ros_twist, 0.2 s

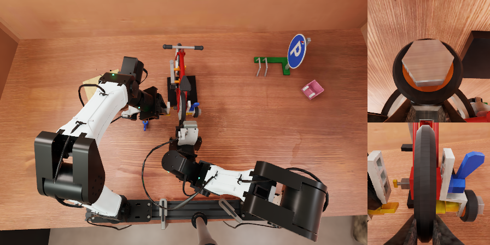R 282 39 112, 96 8 -25, 4 -99 -15, 15. L 333 105 106, 3 -52 -85, 100 6 0, 21. Camera 60 23 786, 32 2 -95, -1 -100 -2

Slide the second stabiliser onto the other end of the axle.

right_twist: {linear: {x: 0.000, y: 0.000, z: 0.000}, angular: {x: -0.02, y: 0.00, z: 0.00}}
right_gripper: {position: 0.008}
left_twist: {linear: {x: 0.007, y: 0.007, z: -0.001}, angular: {x: 0.00, y: 0.00, z: 0.00}}
left_gripper: {position: 0.002}
